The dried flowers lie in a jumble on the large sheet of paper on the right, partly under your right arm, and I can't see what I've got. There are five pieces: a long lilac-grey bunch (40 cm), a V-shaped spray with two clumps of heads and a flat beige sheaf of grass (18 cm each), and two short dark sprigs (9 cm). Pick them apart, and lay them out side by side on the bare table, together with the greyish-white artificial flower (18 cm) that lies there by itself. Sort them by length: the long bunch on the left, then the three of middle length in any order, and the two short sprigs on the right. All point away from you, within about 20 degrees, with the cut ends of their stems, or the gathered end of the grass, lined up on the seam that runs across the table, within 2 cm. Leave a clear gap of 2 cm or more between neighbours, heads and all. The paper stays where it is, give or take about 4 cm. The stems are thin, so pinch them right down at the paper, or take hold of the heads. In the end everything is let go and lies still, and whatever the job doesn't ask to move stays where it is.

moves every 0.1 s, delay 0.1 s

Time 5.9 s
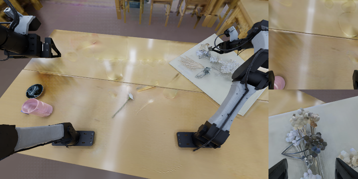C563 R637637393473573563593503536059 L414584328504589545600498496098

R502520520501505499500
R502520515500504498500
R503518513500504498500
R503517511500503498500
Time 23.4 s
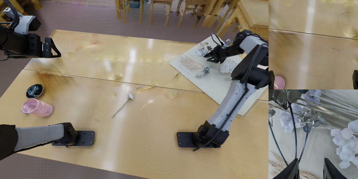C563 R627651383468582547568554451031 L414584328504589545600498496098

R492475503507497504500
R493475503506497503500
R494476503506497502500
R495476503506498502500
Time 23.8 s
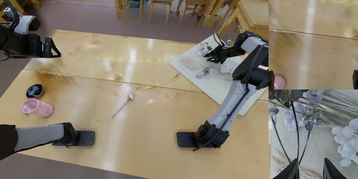C563 R626650383464579549566559453031 L414584328504589545600498496098

R496478503505498501500
R497482502504499500500
R498491500
hold
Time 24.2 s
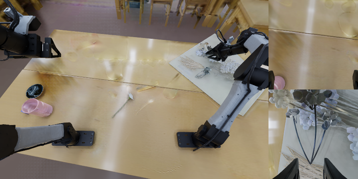C563 R625644384463577553567561458031 L414584328504589545600498496098

R500506499
R500508499
R500507499
R500507499
R500506499
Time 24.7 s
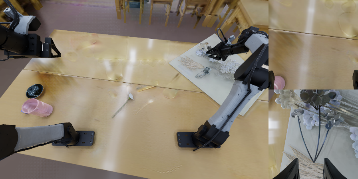C563 R625643384463576553567562458031 L414584328504589545600498496098

R501505500
R501504500
R501504500
R501504500
R496508500498504495500
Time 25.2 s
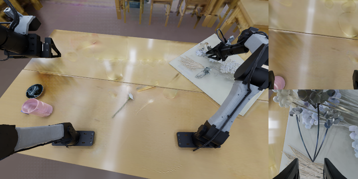C563 R625643383463576553566562458031 L414584328504589545600498496098

R490511500497507490500
R492507500498507491500
R492494509502507488500
R498485515505507487500
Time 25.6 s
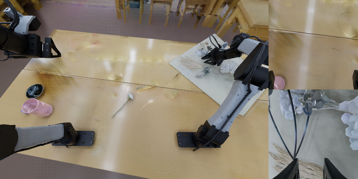C563 R621652380467582548567556451031 L414584328504589545600498496098

R502486512505507488500
R503489512504506491500
R504492511503504494500
R503493510503503496500
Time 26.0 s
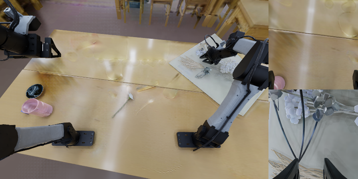C563 R620652382476583550569551449031 L414584328504589545600498496098

R502495509503502497500
R500497510502502497500
R498500509502501498500
R498500508
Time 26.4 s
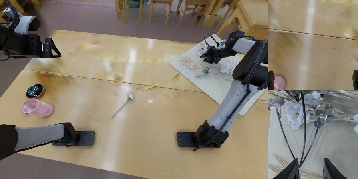C563 R620652384479583552570550449031 L414584328504589545600498496098

R499500506
R500501505
R500501504
R500501504
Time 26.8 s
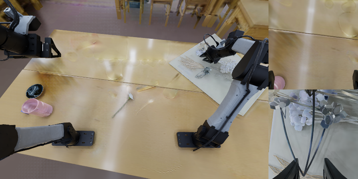C563 R620651385479582553570550449031 L414584328504589545600498496098

R500502504
R500501504
R500501503
R500501502
R501501502
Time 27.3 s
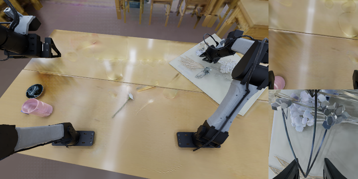C563 R620651385480582553570550449031 L414584328504589545600498496098

R501501502
hold
hold
hold
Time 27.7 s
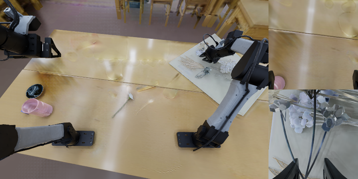C563 R620652386480583553570550449031 L414584328504589545600498496098

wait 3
R498499501
R497498502
R497498502500500500495
R498498501499500500495
R499500499499501500495
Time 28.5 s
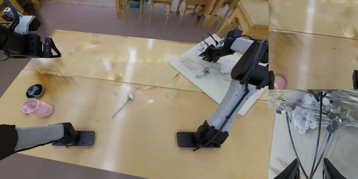C563 R620651387480582554570550449029 L414584328504589545600498496098

R500501498499501500495
R499503497498500500495
R499503497499500501495
R498502497499500501495
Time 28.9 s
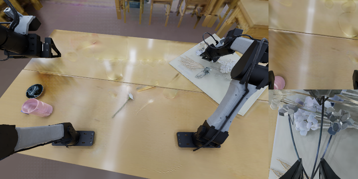C563 R620651387481582554570550449021 L414584328504589545600498496098

R498502497499500501495
R498502497499500501495
R498502497499500501495
R498502497499500501495
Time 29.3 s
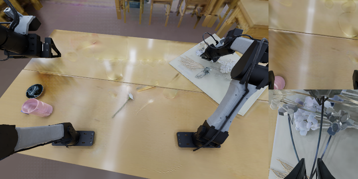C563 R620651387481582554570550449015 L414584328504589545600498496098

R498502497499500500495
R499502497499500500495
R499501498499500500495
R499500498499500500509
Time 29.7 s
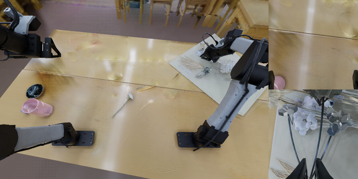C563 R620651387481582553570550449013 L414584328504589545600498496098

hold
hold
hold
hold
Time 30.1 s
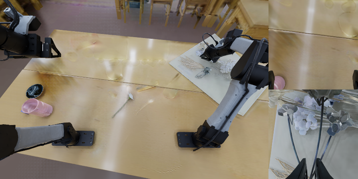C563 R619651387481582553570550449013 L414584328504589545600498496098

hold
R502498501
R502497502
R502497502
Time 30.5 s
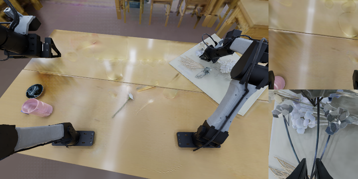C563 R619652386480583552570549448013 L414584328504589545600498496098

R502497502
R501492500
R500488498
R500483496
R499478495
R499472494
R499467495503500499500
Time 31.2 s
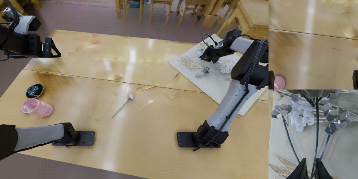C563 R618651384480584550569548447013 L414584328504589545600498496098

R500472497503500499500
R500479498503500499500
R501486499
R501490500
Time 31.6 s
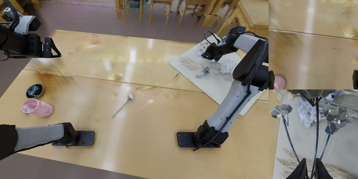C563 R618646383480584551570549447013 L414584328504589545600498496098

R501489501
R501488501
R502489501
R501490501
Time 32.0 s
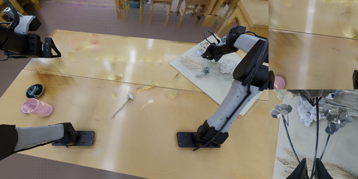C563 R618645383480584551570549447013 L414584328504589545600498496098

R501494501
hold
R501502500
R500503501
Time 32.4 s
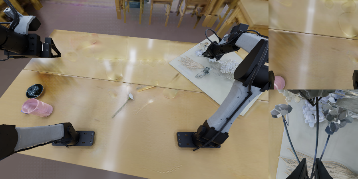C563 R618643383481583553570549448012 L414584328504589545600498496098

R500502501
hold
hold
R500502501
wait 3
R500502500
R500502500
R494494492501495495500
R488485485502490489500
R482480474503486484500
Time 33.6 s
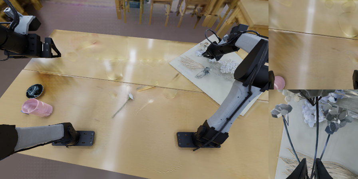C563 R617644382481583552571548449012 L414584328504589545600498496098

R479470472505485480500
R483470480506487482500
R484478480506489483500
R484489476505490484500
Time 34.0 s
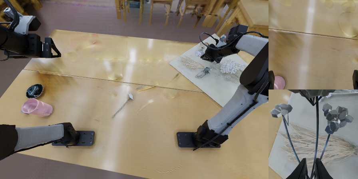C563 R609637372485584552584538462012 L414584328504589545600498496098

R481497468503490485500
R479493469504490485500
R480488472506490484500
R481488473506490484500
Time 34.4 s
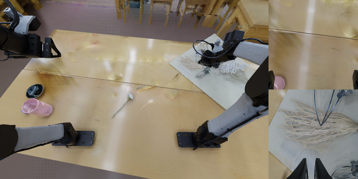C563 R601638360489585551591529471012 L414584328504589545600498496098

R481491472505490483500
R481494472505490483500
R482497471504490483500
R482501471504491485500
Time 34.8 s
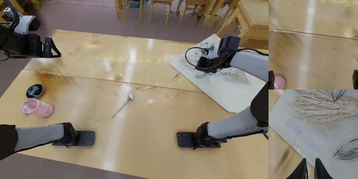C563 R593637350494585553597519482012 L414584328504589545600498496098

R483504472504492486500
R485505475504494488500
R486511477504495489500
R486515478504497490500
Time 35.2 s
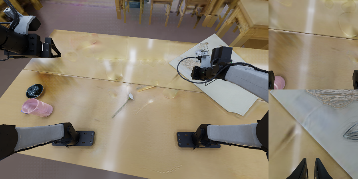C563 R585640338497584554599508493012 L414584328504589545600498496098

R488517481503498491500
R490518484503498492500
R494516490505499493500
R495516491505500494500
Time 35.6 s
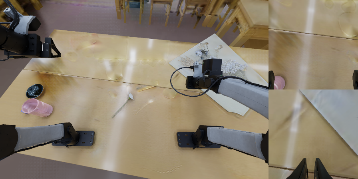C563 R580647331499584554600502498012 L414584328504589545600498496098

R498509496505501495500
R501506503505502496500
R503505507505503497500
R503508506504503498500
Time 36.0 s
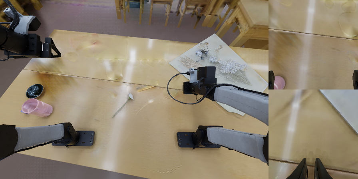C563 R578652328501583556600499500012 L414584328504589545600498496098

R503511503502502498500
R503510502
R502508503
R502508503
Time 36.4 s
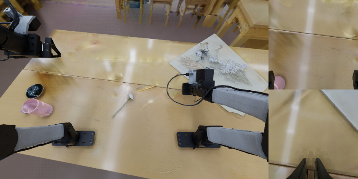C563 R578656328501582557600499500012 L414584328504589545600498496098

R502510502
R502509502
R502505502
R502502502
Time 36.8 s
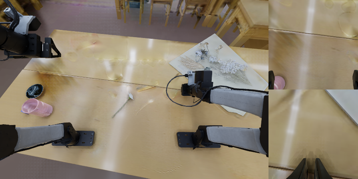C563 R578658328501582557600499500012 L414584328504589545600498496098

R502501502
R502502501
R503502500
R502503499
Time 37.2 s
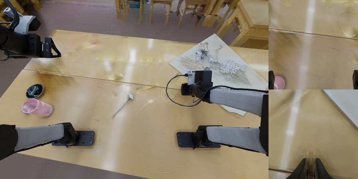C563 R578658329502582558600498499012 L414584328504589545600498496098

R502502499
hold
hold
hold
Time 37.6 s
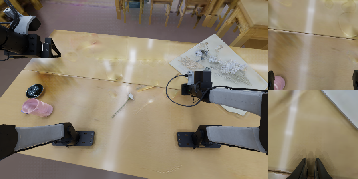C563 R578658329503582558600497498012 L414584328504589545600498496098

hold
R506480507497505501517
R512458515495510502517
R520444529494514503527
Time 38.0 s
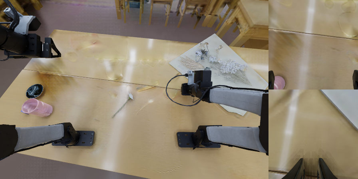C563 R579656330504584555600497496028 L414584328504589545600498496098

R527438537494517503518
R532459530491517503515
R530483521488514503506
R528497516487512503500
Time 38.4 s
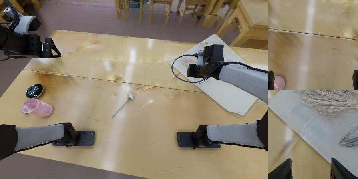C563 R586637345510583555598500482049 L414584328504589545600498496098

R520498510490509502500
R521493518494508502505
R524492523496508502505
R529493532496509502500
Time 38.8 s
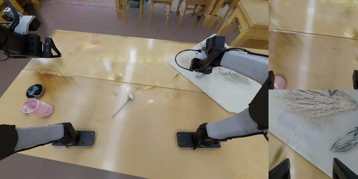C563 R592638351513588546596500473054 L414584328504589545600498496098

R523494524497507502500
R522494523496507502506
R523494524496508502506
R528493532496509502500
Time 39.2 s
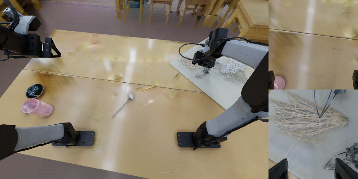C563 R599637361515589543594501466059 L414584328504589545600498496098

R523495522496508501500
R523496519495508502505
R524496521494508502505
R528495528495509502500
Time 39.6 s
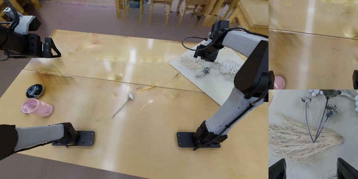C563 R606636373517591539591501459065 L414584328504589545600498496098

R524497519495508501500
R521499510494507502506
R517499507494506502506
R517497510495506502500
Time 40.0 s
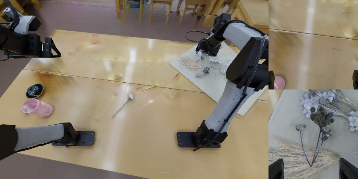C563 R612636381518591536588501453071 L414584328504589545600498496098

R516499507495505501500
R514500502495505501500
R513500499495504501500
R512500499496504501500
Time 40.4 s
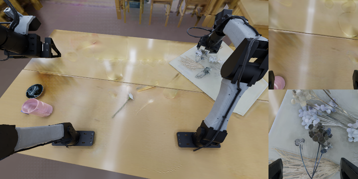C563 R615636386519592534587501450071 L414584328504589545600498496098

R512499500497504501500
R512500500497504501500
R512500501497503501500
R511500499497503501500
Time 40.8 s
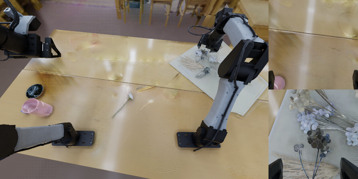C563 R617635388519592533585501448071 L414584328504589545600498496098

R509501495496502501500
R507501493496502501500
R507500493497502500500
R507500494
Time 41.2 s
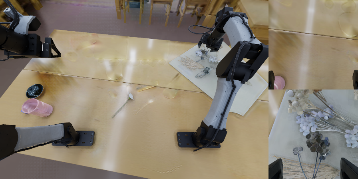C563 R618635388519593531585501447071 L414584328504589545600498496098

R507500495
R506500496
R505499498
R502500499
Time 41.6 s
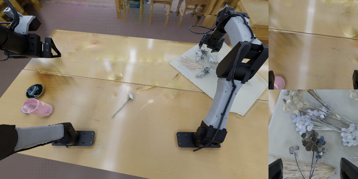C563 R619635387519593530584500446071 L414584328504589545600498496098

hold
hold
hold
R500505502503503507500
R501510503505506513500
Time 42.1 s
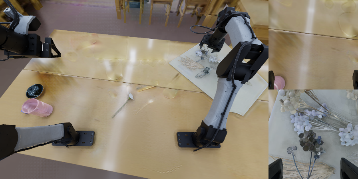C563 R620635387519594530584500445071 L414584328504589545600498496098

R502514505507509519500
R502518505508511522500
R499522508507509519500
R495525511506506516500
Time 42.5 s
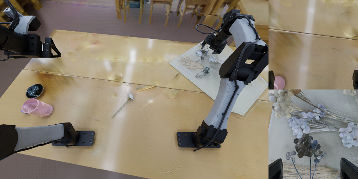C563 R623639387509594533575516436071 L414584328504589545600498496098

R492518512505503511500
R492517511504501507500
R492514510503499505500
R493514509502499503500
